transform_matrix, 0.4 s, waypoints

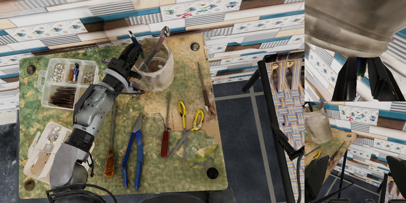R 240 -267 186, 87 41 -28, 42 -91 -5, 82. L 464 84 186, 83 -54 -11, 47 80 -37, 13. Camera 148 -9 848, 24 9 -97, -7 -99 -11
right matrix: 0.271 0.416 0.868 0.240 0.075 -0.908 0.411 -0.267 0.960 -0.046 -0.278 0.186; gripper: 0.082
left matrix: -0.290 0.470 0.834 0.464 -0.258 0.801 -0.541 0.084 -0.922 -0.372 -0.111 0.186; gripper: 0.013

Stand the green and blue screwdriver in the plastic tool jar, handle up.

right matrix: 0.271 0.415 0.868 0.240 0.075 -0.908 0.411 -0.268 0.960 -0.046 -0.278 0.186
left matrix: -0.298 0.469 0.831 0.463 -0.251 0.802 -0.543 0.084 -0.921 -0.371 -0.121 0.184; gripper: 0.030
